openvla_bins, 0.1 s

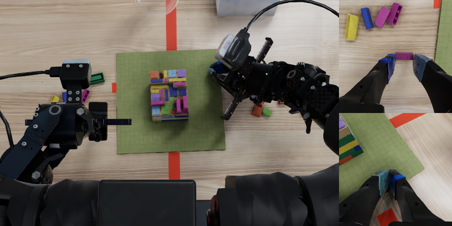R 78 -78 896, -67 -20 72, 51 -83 25, 0. L -143 12 856, 2 -2 100, 100 0 -2, 22. Camera 849, -1 -29 -96

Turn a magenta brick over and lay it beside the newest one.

128 128 128 128 128 128 0 134 125 117 128 126 129 32
